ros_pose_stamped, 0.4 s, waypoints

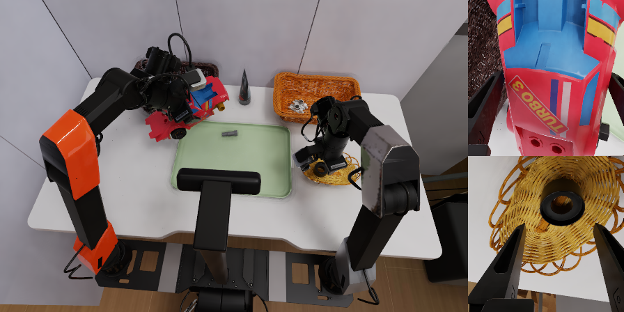R 290 -280 76, 5 -12 -99, 94 35 0, 57. L 380 123 202, 52 -32 -79, -79 -53 -30, 90. Camera -109 -34 799, 49 3 -87, 8 -100 1
right_pose: {position: {x: 0.2904, y: -0.2801, z: 0.0757}, orientation: {x: 0.568, y: 0.821, z: -0.037, w: 0.055}}
right_gripper: {position: 0.0575}
left_pose: {position: {x: 0.3796, y: 0.1231, z: 0.2025}, orientation: {x: 0.814, y: -0.484, z: 0.322, w: 0.008}}
left_gripper: {position: 0.0900}

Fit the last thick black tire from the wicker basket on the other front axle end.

right_pose: {position: {x: 0.2943, y: -0.2817, z: 0.0474}, orientation: {x: 0.568, y: 0.821, z: -0.035, w: 0.056}}
right_gripper: {position: 0.0576}
left_pose: {position: {x: 0.3780, y: 0.1242, z: 0.2012}, orientation: {x: 0.815, y: -0.483, z: 0.319, w: 0.008}}
left_gripper: {position: 0.0499}
